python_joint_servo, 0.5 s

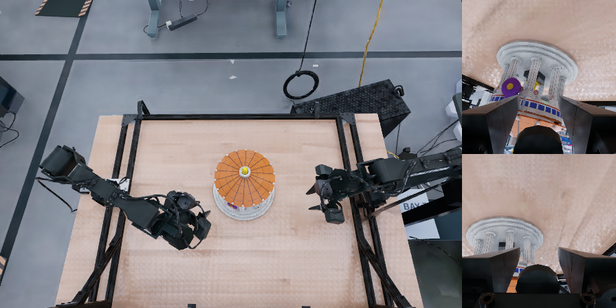R joints 9 44 35 -43 0 8, -35 -236 151, -9 60 -80, -100 -5 8, 47. L joints -28 88 54 -32 -40 -72, -59 120 136, 43 -58 -69, 65 73 -21, 47. Camera -265 1 1040, 41 3 -91, 1 -100 -2
right.servo_j([0.157, 0.774, 0.604, -0.748, 0.006, 0.142])
right.gripper.move(0.047)
left.servo_j([-0.492, 1.530, 0.939, -0.562, -0.707, -1.251])
left.gripper.move(0.047)

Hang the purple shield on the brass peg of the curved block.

right.gripper.move(0.048)
left.servo_j([-0.488, 1.460, 0.878, -0.533, -0.681, -1.183])
left.gripper.move(0.048)
